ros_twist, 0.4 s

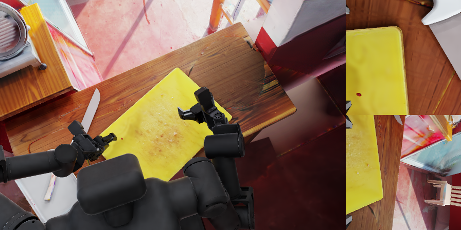R 364 -311 236, 79 26 -56, 32 -95 0, 107. L 331 68 37, 13 -25 -96, 40 -87 28, 107. Camera -57 -114 1370, 32 -10 -94, -30 -96 0

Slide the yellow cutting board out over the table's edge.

right_twist: {linear: {x: 0.000, y: 0.000, z: 0.000}, angular: {x: 0.00, y: 0.00, z: 0.00}}
right_gripper: {position: 0.107}
left_twist: {linear: {x: -0.009, y: -0.013, z: -0.005}, angular: {x: -0.03, y: 0.01, z: 0.08}}
left_gripper: {position: 0.107}
